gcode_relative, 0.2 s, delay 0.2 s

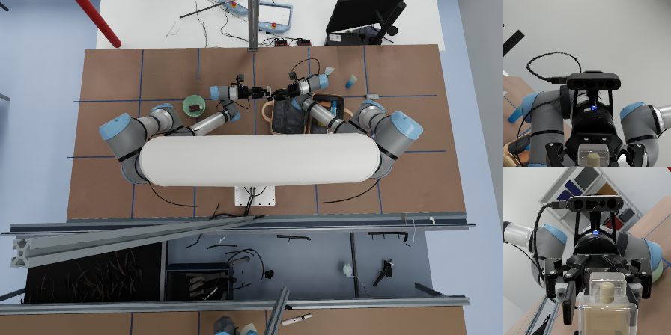R 473 -90 273, -19 96 -21, 71 -1 -70, 32. L 497 -82 296, 0 -100 -1, -71 0 71, 47. Camera -175 29 1620, 18 0 -98, -3 -100 0

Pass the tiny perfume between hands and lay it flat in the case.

T1 G91 G1 X-2.0 Y-18.1 Z-0.9 A-0.6 B0.3 C-0.3 S0.0
T2 G91 G1 X0.5 Y23.3 Z-1.0 A0.5 B-0.2 C-0.4 S49.6
